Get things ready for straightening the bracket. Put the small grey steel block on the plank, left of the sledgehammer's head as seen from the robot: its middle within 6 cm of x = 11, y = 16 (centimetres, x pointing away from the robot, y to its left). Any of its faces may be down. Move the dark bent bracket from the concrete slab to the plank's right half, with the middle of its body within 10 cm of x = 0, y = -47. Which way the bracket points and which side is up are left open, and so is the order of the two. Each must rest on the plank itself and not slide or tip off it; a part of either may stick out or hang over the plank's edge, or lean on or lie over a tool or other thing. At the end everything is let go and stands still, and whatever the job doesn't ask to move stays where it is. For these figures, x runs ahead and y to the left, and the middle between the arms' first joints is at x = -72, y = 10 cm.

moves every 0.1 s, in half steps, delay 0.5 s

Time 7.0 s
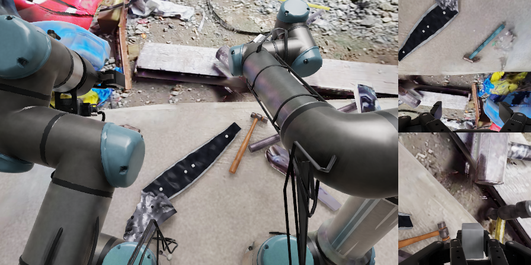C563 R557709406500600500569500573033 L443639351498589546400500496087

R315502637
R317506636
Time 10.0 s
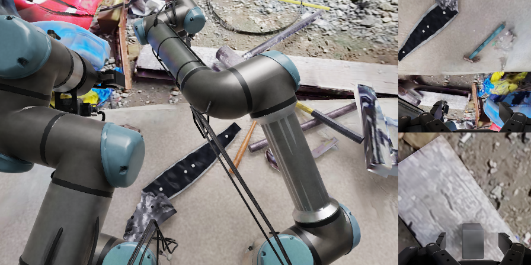C563 R483735462500600500569500573087 L443639351498589546400500496087

R501426496
R501388494500498500500
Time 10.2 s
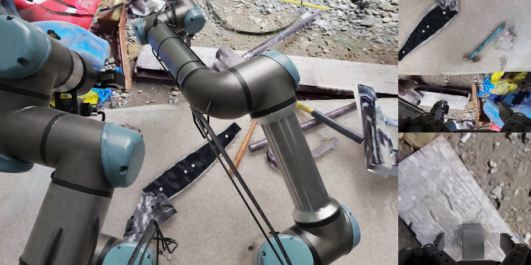C563 R483735462500600500569500573087 L443639351498589546400500496087

R510356461500484500500
R520336428500472500500
R533350381500452500500
R545370343500438500500
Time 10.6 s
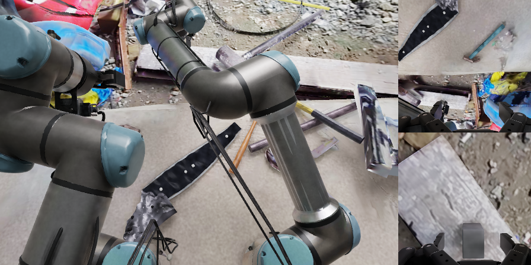C563 R483733462501600500569500573087 L443639351498589546400500496087

R553404312500426500500
R558430292500420502500
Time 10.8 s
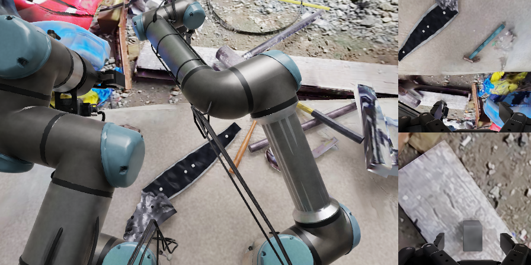C563 R483726462501600500568500573087 L443639351498589546400500496087

R561456280500416502500
R564474275500414502500
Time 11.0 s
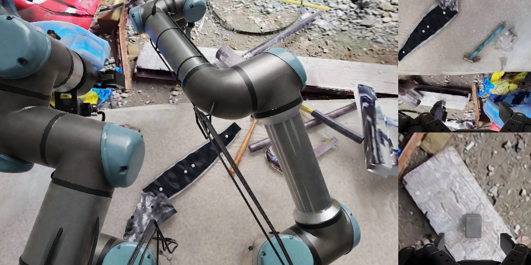C563 R484716457501600500563500577087 L443639351498589546400500496087

R565486273500412502500
R565492271502412500500
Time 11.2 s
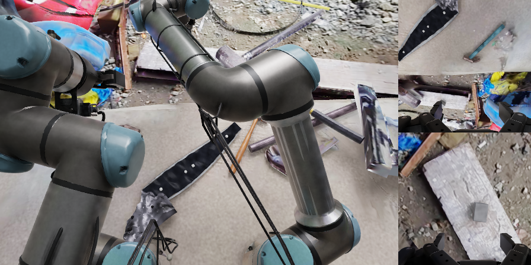C563 R487709448501600499552500585087 L443639351498589546400500496087

R565498271502412500500
R565502271502412500500
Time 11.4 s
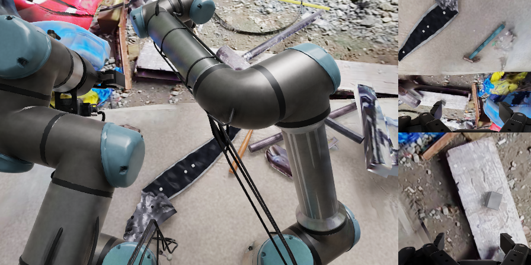C563 R490705435501600499537500593087 L443639351498589546400500496087

R565512273500412500500
R565522273500412500500
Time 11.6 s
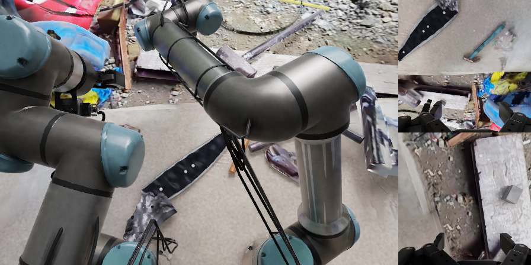C563 R494704422500600499519501598087 L443639351498589546400500496087

R561542282500416500500
R560560290500418500500
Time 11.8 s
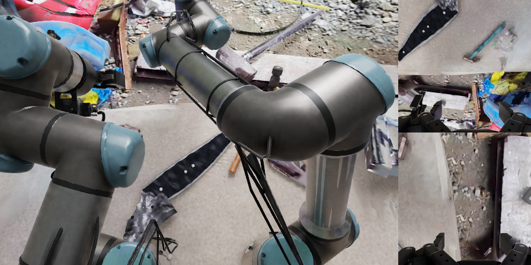C563 R499703404500600500496500600087 L443639351498589546400500496087

R552582321500430500500
R543600351500442500500
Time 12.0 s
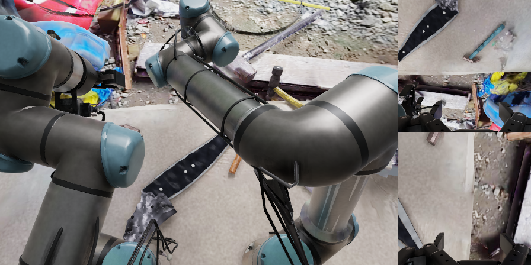C563 R502703394500600500483500598087 L443639351498589546400500496087

R531606395500458500500
R522606428500472500500
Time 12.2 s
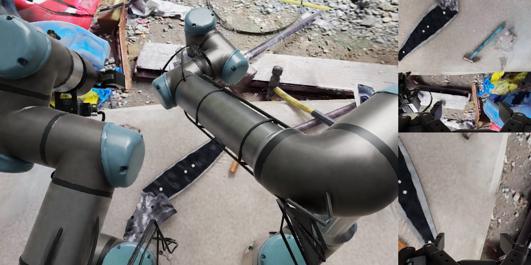C563 R505705380500600500465500594087 L443639351498589546400500496087

R514590458500484500500
R509574477500490500500
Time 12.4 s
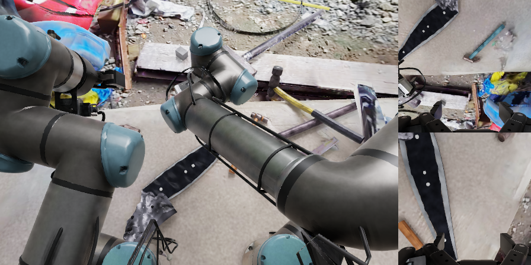C563 R509709368500600500450500587087 L443639351498589546400500496087

R506550489
R503530494
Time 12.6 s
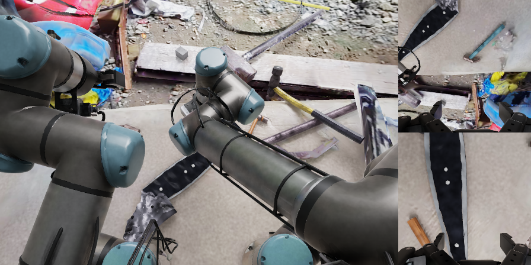C563 R511717358500600500439500579087 L443639351498589546400500496087

R501516496
R500508498
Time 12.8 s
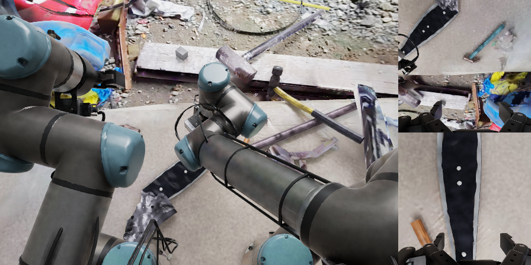C563 R512721356500600500436500577087 L443639351498589546400500496087

hold
hold
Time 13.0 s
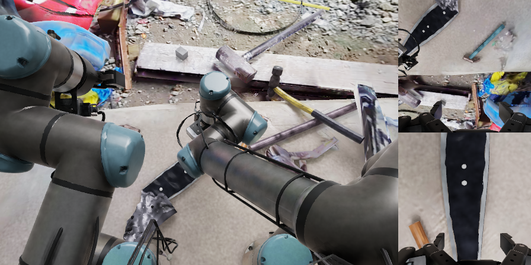C563 R513725355500600500435500576087 L443639351498589546400500496087

hold
hold
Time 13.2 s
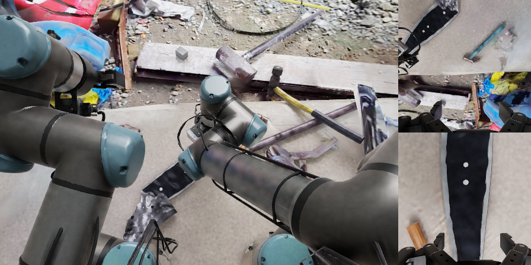C563 R513727355500600500435500576087 L443639351498589546400500496087

hold
R505508497
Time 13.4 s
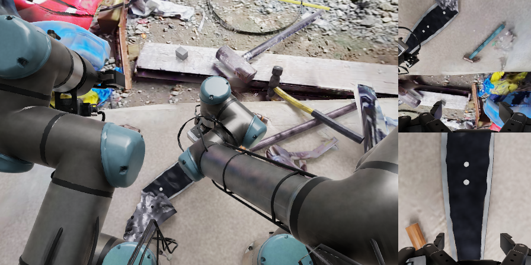C563 R513728354500600500434500576087 L443639351498589546400500496087

R507520493500502500500
R507534493
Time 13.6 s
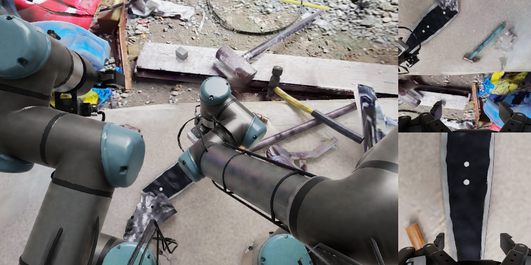C563 R513728354500600500434500575087 L443639351498589546400500496087

R507546493
R505548495
R505548497
R502540498
R502534500
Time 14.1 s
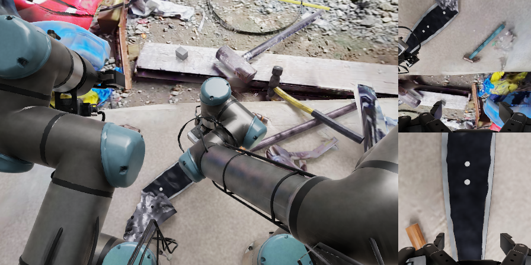C563 R513730354500600500435500576087 L443639351498589546400500496087

R502524500
R500514500
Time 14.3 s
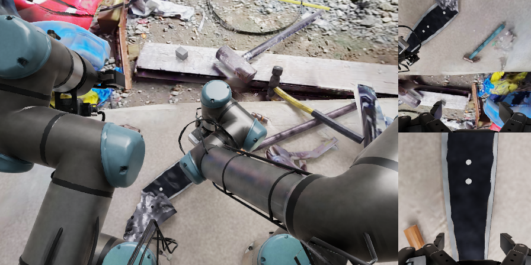C563 R514733353500600500435500576087 L443639351498589546400500496087

R500508500
R500504500
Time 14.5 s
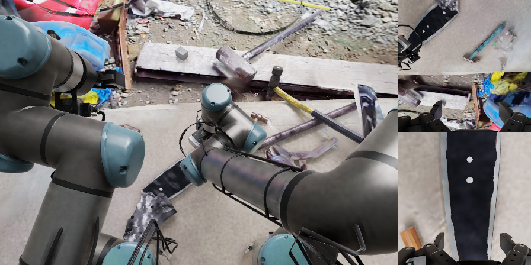C563 R514735353500600500435500576087 L443639351498589546400500496087

hold
hold
